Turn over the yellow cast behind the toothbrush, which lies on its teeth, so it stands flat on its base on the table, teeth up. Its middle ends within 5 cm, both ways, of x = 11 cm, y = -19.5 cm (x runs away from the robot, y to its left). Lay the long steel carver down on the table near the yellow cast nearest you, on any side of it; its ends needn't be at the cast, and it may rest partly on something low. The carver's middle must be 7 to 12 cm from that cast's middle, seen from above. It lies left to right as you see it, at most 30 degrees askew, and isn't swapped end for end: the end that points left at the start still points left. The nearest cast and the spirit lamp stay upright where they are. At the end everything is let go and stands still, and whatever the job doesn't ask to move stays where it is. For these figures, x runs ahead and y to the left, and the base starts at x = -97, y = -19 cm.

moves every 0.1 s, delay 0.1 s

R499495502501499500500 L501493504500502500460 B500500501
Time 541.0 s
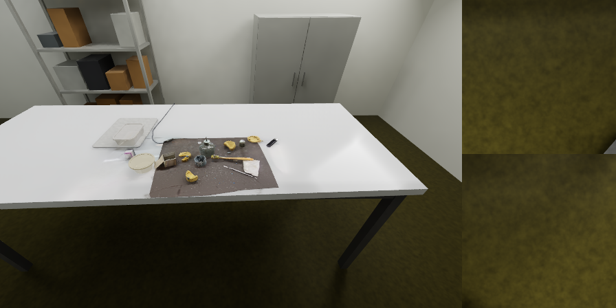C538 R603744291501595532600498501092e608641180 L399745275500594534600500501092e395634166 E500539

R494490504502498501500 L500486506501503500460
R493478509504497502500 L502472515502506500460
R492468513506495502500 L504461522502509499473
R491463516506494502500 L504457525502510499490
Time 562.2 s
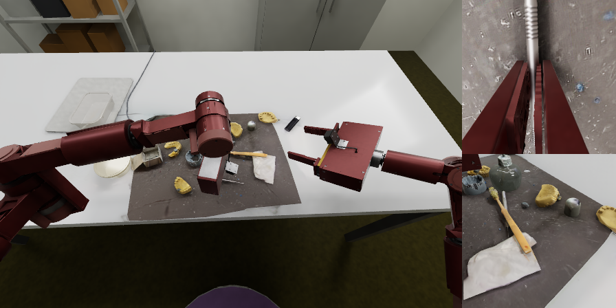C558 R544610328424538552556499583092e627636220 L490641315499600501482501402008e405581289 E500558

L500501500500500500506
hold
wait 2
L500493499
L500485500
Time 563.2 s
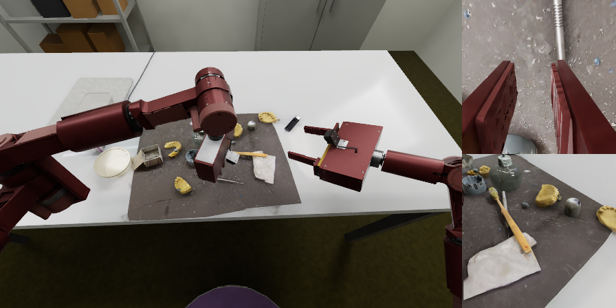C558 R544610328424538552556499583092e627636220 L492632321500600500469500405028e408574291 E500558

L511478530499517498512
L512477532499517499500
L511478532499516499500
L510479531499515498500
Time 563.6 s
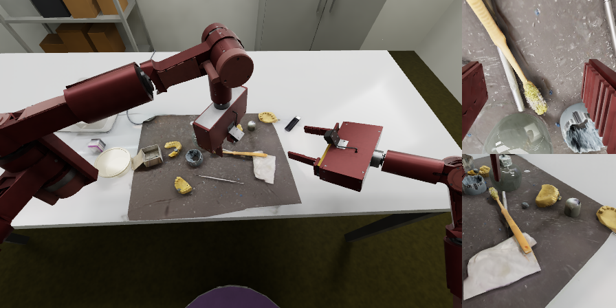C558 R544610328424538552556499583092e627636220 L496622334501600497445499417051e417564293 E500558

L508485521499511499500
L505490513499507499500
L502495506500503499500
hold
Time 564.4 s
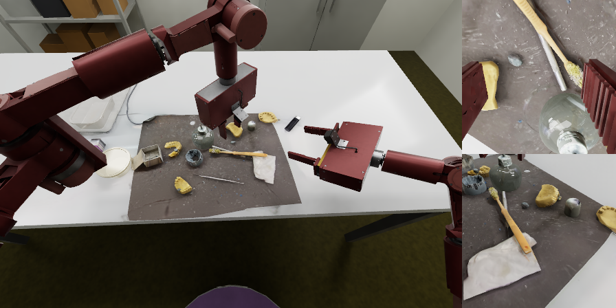C558 R544610328424538552556499583092e627636220 L499616342503600496433499426051e424556293 E500558

hold
hold
B507501500
B511501500
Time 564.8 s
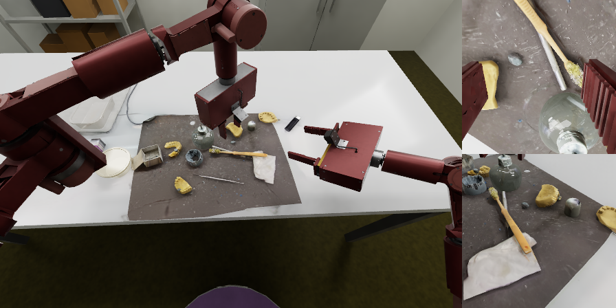C558 R544610328424538552556499583092e627636221 L499616342503600496433499426051e424556293 E500558

B516501500
B519501500
B520501500
B520501500
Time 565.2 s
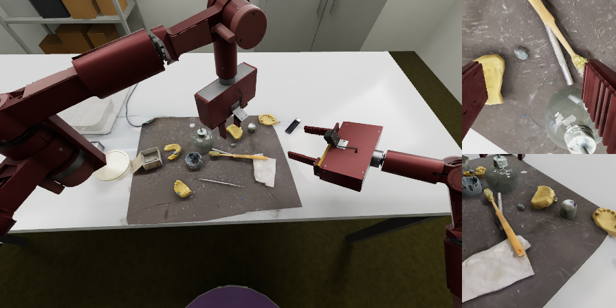C557 R544609329425538554558499582092e625635220 L499615344503600496431499427051e423555296 E500558

B515501500
B510501500
B506501500
hold
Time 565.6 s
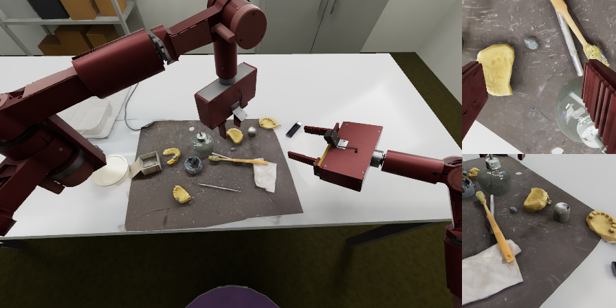C557 R544608328424538554557499582092e625634219 L500614343503600496431499427051e424555295 E500558

hold
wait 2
L501504500499502501500e504499500
L504510499498506501500e509495499
L508517499497510500500e512491498
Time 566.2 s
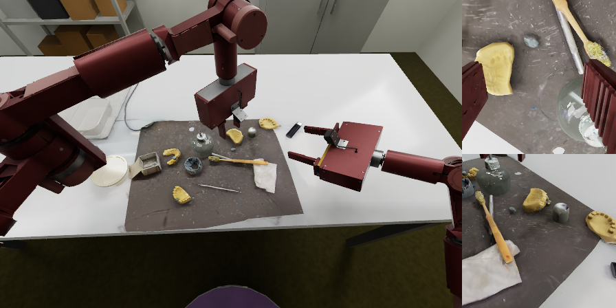C557 R544608328424538554557499582092e625634219 L500616343502600495430498429051e425554295 E500558

L508521502497512500500e517488497
L507520507498512499500e519487496
L507517512499511498500e520487495
L505512516501509498500e519489495
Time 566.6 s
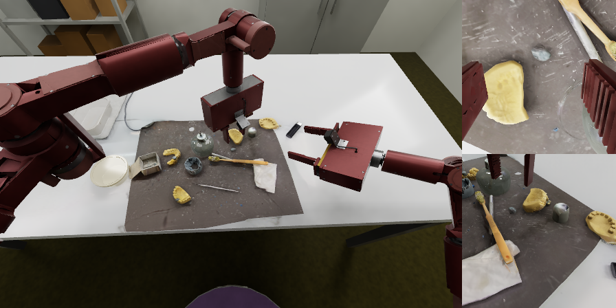C557 R544608328424538554557499582092e625634219 L503624345502600491418497443051e431549294 E500558

L504506515502507498500e514492496
L503503510502505499500e509495498
L501502505e504498499
hold
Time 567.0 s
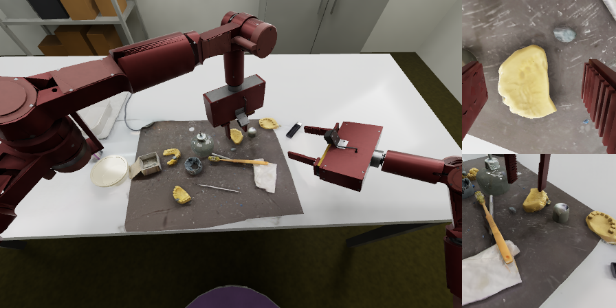C557 R544608328424538554557499582092e625634219 L504626350504600493413500451051e437546292 E500558

hold
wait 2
L501504502500499500500
L501507504
L501509505500498500500
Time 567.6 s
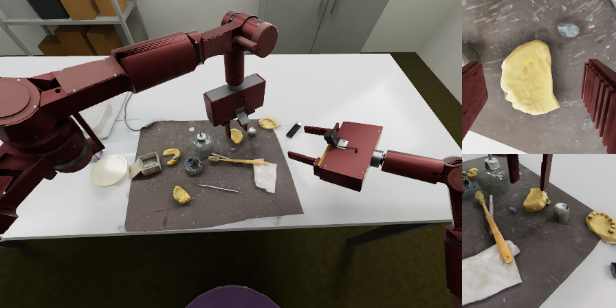C557 R544608328424538554557499582092e625634219 L505626351504600493413500450051e438546292 E500558

L502509506
L502510505499499500500
L502512503499498500500
L501513502e506506497
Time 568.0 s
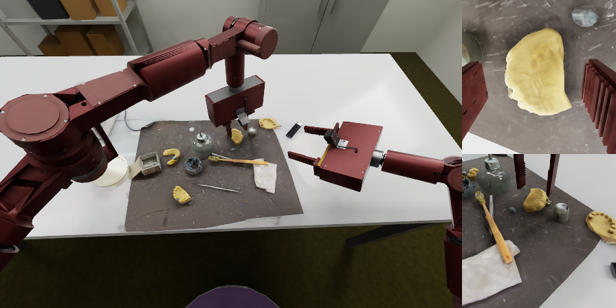C557 R542613331424538553557499582092e623640221 L502635356504600493415500448051e442555291 E500558

L500513500
L500512500e499506500
L500511500
L500511499e499506500
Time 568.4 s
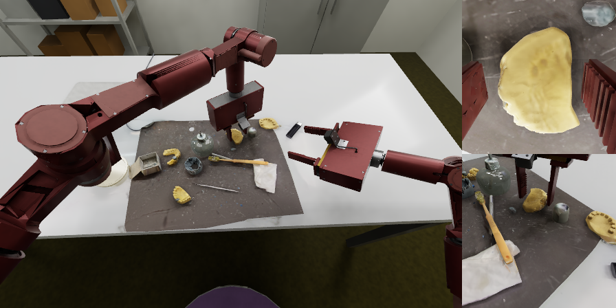C557 R542613331424538553557499582092e623640221 L503640356504600493415500447051e445558290 E500558

L500510500
L500506500500500500495
L500503499500500500495e495501502
L500501499500500500492
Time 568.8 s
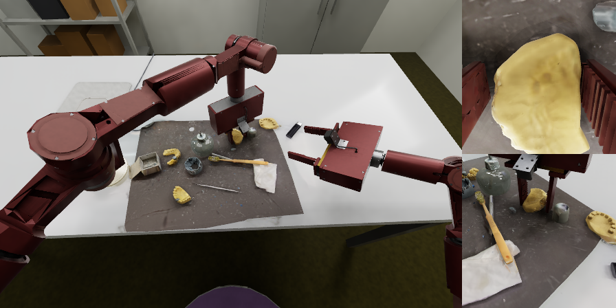C557 R542613331424538553557499582092e623640221 L503644356504600493415500447048e446560289 E500558

L500501500500500500492
L500501500500500500492
L500501500500500500492
L500501500500500500495
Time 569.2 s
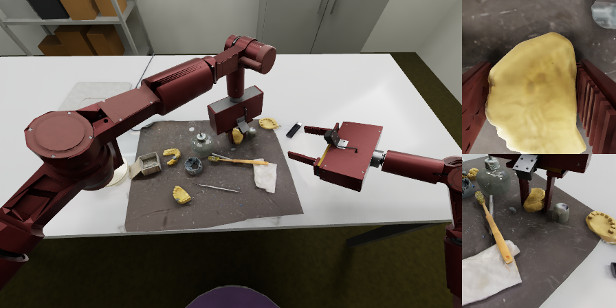C557 R542613331424538553557499582092e623640221 L503644356504600493415500448041e445559290 E500558

L500501499500500500495
L500496500500500500506
L500492500
L500484500
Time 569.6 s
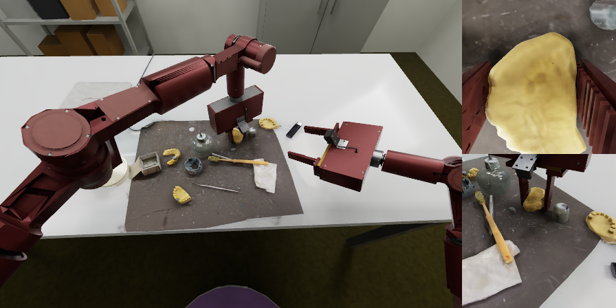C557 R542613331424538553557499582092e623640221 L503643356504600493415500447041e445558290 E500558

L500477500
L500481500
L500488500
L500495500
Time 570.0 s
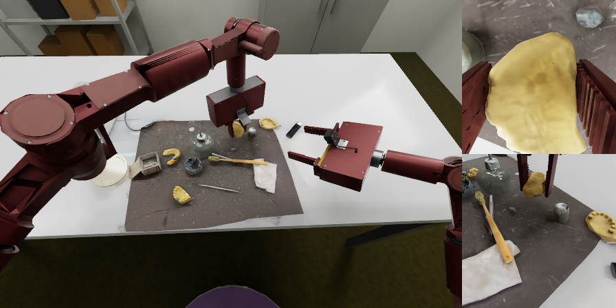C557 R542613331424538553557499582092e623640221 L503635356504600494415500448041e443554291 E500558

hold
hold
hold
R499500500498500501500 L500499499502499498500
R499500500497501502500 L500498499504497496500
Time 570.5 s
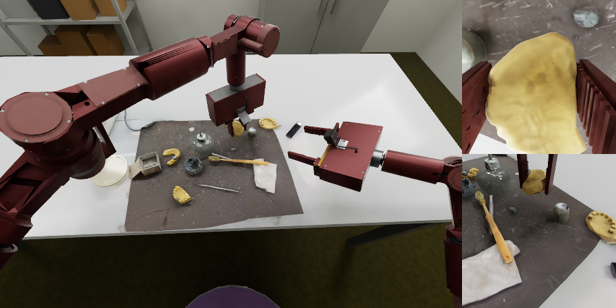C557 R542613331424538553557499582092e623640221 L503634356504600494415500448041e443553291 E500558

R497498500496501504500 L499495498508495494500
R494497500494501506500 L500492499511492491500
R493497501492502508500 L501491497513492490500
R493496501491502509500 L497491500513491490500
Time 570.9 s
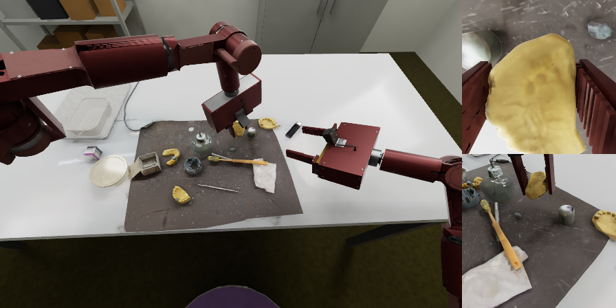C557 R540612331423536552559509581092e621640222 L504632355515599508422517440041e419544298 E500558

R492496501491502509500 L499491499512491489500
R492496501491502510500 L500491497510491488500
R492496501491502510500 L499490498509491488500
R492496501491502509500 L499490498509490487500
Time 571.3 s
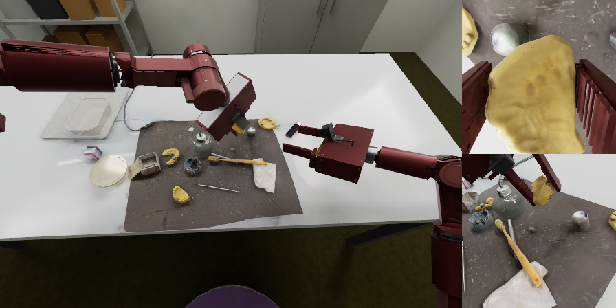C557 R537610332420531551559528576092e615641223 L504627354529591528437540434041e401538298 E500558

R492496500491502509500 L500490497508490487500
R492496500491502509500e482504499 L499490498507490487500
R492496501491502509500e481504499 L500490497506490486500
R492496501491502510500 L501490497505491485500
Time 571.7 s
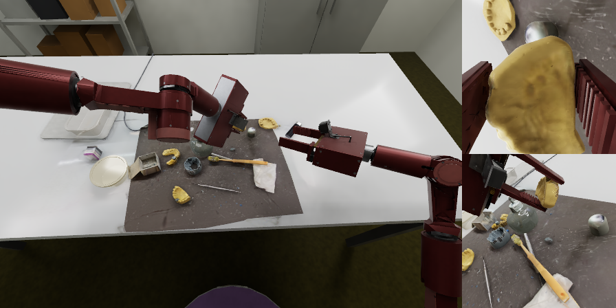C557 R534608332417527550556543571092e610643223 L505623354539581543455558431041e390536297 E500558

R492496501491502510500 L500491496503491484500
R493496501491501509500 L501490496503491485500
R492496501491501509500 L501492495500491484500
R492496501491502510500 L501491494499493483500
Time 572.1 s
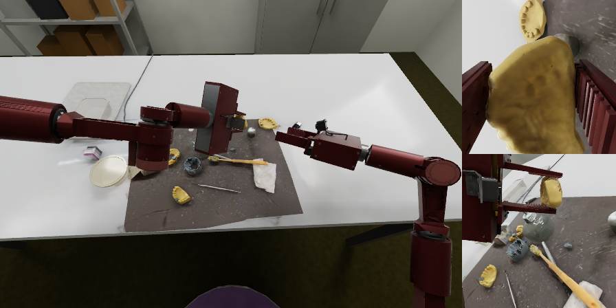C557 R531606332415521548550561561092e603644223 L505618352551567554484570430040e378551295 E500558

R492496500491502510500 L500492494497493483500
R492495500491502509500 L500491495497493483500
R492495501491502509500 L501492494496495483500
R492496501491502510500 L501492494494497483500
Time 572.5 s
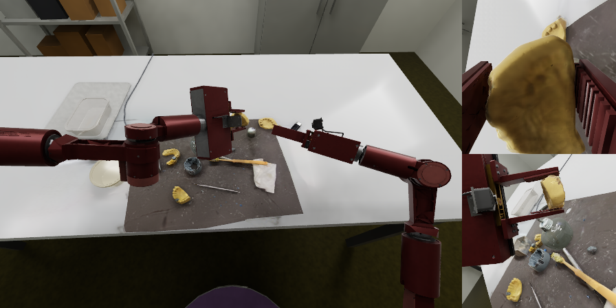C557 R527604333414515549542575551092e598644221 L506613350561554558510568427040e369567291 E500558

R492496501491502510500 L500491494493498483500
R492496501491502509500 L501491494493498482500
R493496500491502509500 L501491495492500483500
R492496500491502509500 L501491495491502483500
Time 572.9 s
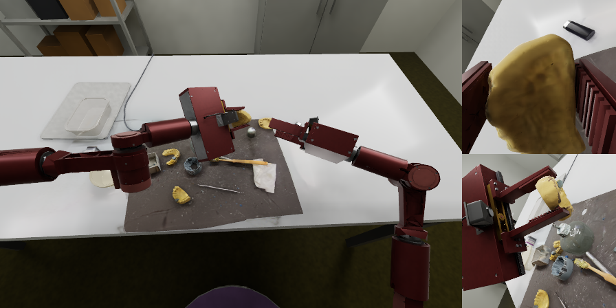C557 R524602333414510550532587538092e591645220 L507608348572542555528555421041e363581284 E500558

R492496501492501509500 L500489495491503484500
R493496501492501509500 L500490495491503485500
R496497501494501506500 L500495497494502491500
R495498500495501505500 L500496497495504492500
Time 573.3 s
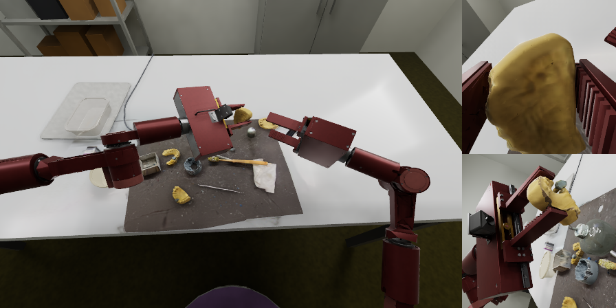C557 R521600334414505551522594527092e586645218 L507604346582531547535538414041e358587279 E500558

R494498500494501507500 L501492497494506489500
R495497500494501506500 L500493498495505491500
R496497500494501505500 L500494497495504492500
R495498501495501505500 L500494497495504492500
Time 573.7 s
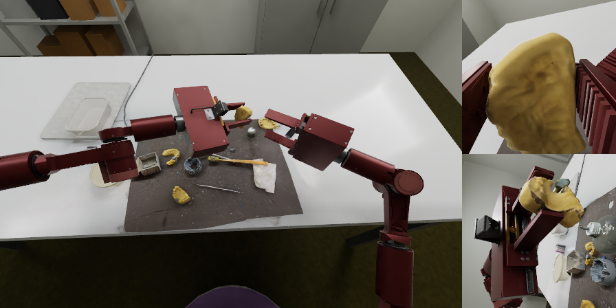C557 R520599334415502553514597519092e582645216 L508600345589522539533526409041e356585278 E500558

R495498501495501505500 L500494498495505493500
R496498500496501505500 L500495498496504494500
R497498500496501504500 L500496498497504495500
R497499500496500504500 L500496498497505495500
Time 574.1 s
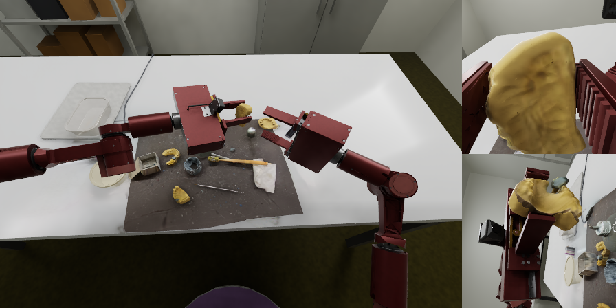C557 R518598334416500554508599513092e579644215 L508598344593516533530518406041e354580279 E500558

R496499500497500504500 L500495499497506495500
R496499500496501504500 L500496498497505496500
R497499500496501503500 L500497498498504497500
R498499500498500502500 L500497499499503497500
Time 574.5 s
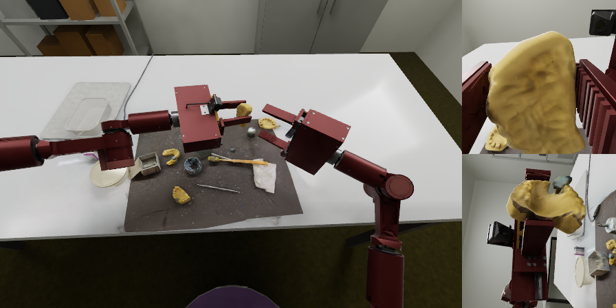C557 R517597334417498555502600508092e576644213 L508597343597510524523510403041e355572282 E500558

R499499500498500502500 L500498499499503497500
R498500500 L500498498498503497500
R498500500498500502500 L500498498498503497500
R498500500498500502500 L501498498498503497500
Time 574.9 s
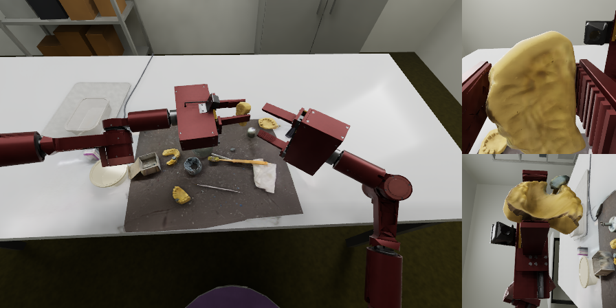C557 R516597335417497556500600505092e575644213 L508596343598506520519507402041e356569284 E500558

R498500500498500502500e505501499 L500497499498503498500
R498499500498500502500e507502500 L500497499499503498500
R498499500498500502500 L500498499499503497500
L501498498498504497500
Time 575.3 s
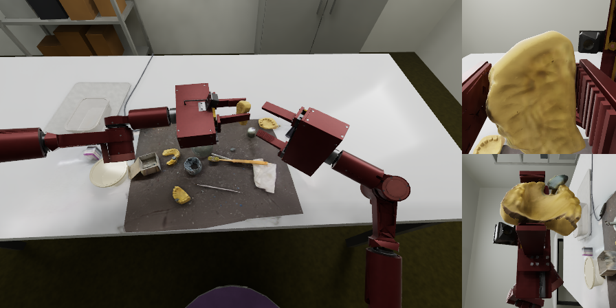C557 R516596335418496557497600503092e575644213 L508595342599503515515504401041e357567285 E500558

R498500500498500502500 L501498498498504497500
R498500500498500502500 L500497498498503497500
R498499500498500502500 L500498498498503497500
L500499499
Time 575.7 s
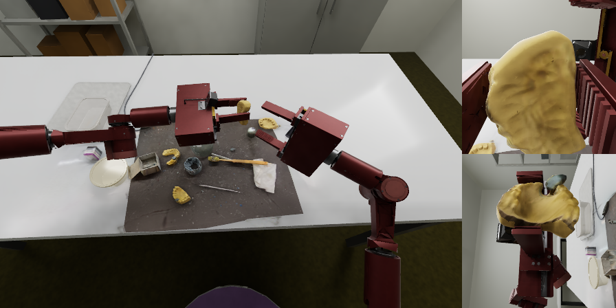C557 R515596335418495557495600501092e575644212 L508594342599499510510501401041e359566286 E500558

Re505501500 L500500499
Re506501500
hold
hold
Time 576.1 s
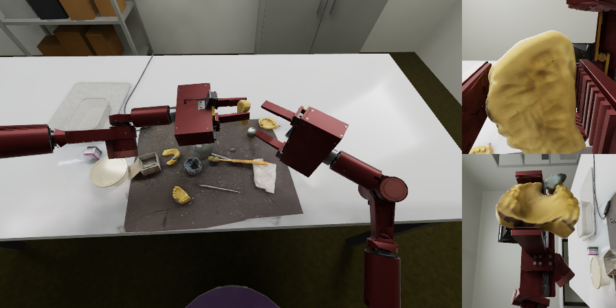C557 R515596335418495557494600500092e575644212 L508593342600498509509500400041e360566287 E500558

hold
R497500502
R493500504
R492500504
R493500504
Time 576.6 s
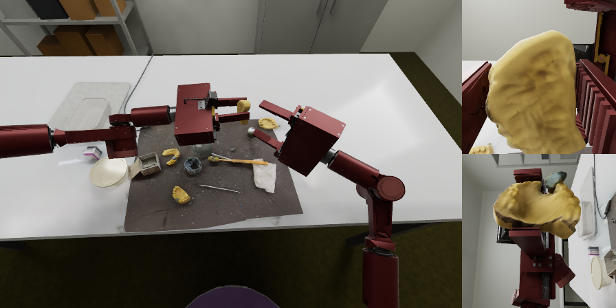C557 R514596336418495557494600500092e575644213 L508593342600498509509500400041e360566287 E500558

R494500503
R494500503
R495500503e506501503
R495500503e508502503
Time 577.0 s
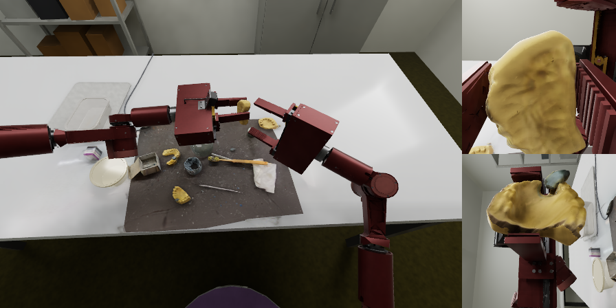C557 R511596337418495557494600500092e573644214 L508593342600498509509500400041e360566287 E500558

R496501503
R497501501
R498501501
R497500502
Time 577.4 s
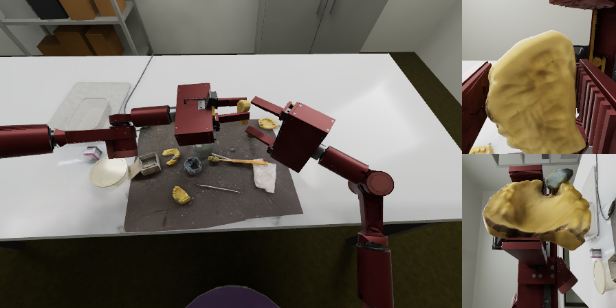C557 R510596338418495557494600500092e575644215 L508593342600498509509500400041e360566287 E500558

R497500502
R497500502
R498501502e506501502
R498501502e507501502
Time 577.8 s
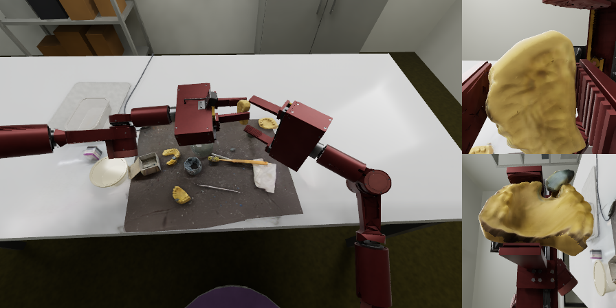C557 R508596339418495557494600500092e574644216 L508593342600498509509500400041e360566287 E500558

R498501501
R499500501
R498501501
R498501501
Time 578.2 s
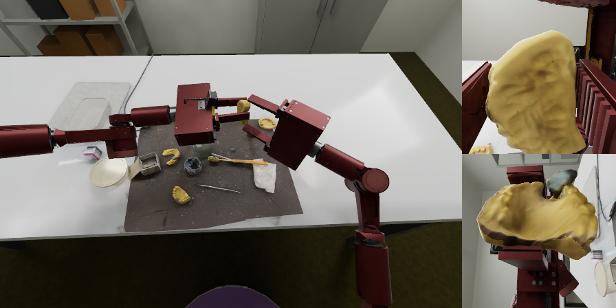C557 R508595339418495557494600500092e575644217 L508593342600498509509500400041e360566287 E500558

R498500501
R498500502
R498501501
R498501501
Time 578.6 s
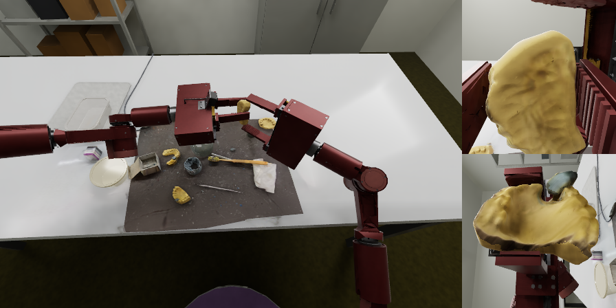C557 R507595340418495557494600500092e575644217 L508593342600498509509500400041e360566287 E500558

R498501502e506501502
R498500501e506501502
R499501500500500500494
R500501500500501500494
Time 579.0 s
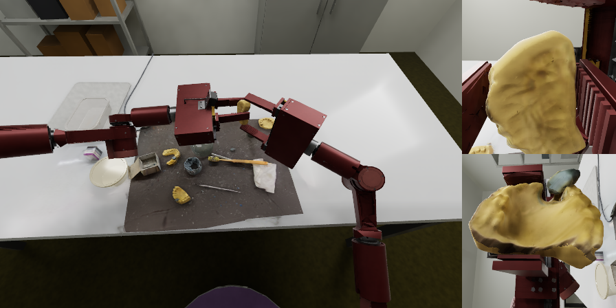C557 R506595340418495557494600500090e576644218 L508593342600498509509500400041e360566287 E500558

R500501500500501500489
R499501500500500500489
R500500500499500500489
R500500500500500500489
